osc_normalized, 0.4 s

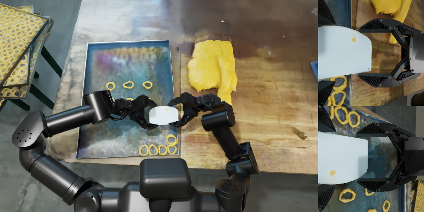R 405 -28 131, -7 74 -67, 100 9 0, 94. L 399 21 125, 8 -74 -67, -99 -10 -1, 100. Camera 37 13 1165, 37 1 -93, 5 -100 1

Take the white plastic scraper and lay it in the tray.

[-0.001, -0.003, -0.003, 0.000, 0.000, 0.000, -0.63, 0.007, 0.012, -0.003, -0.001, -0.003, 0.008, -0.59]
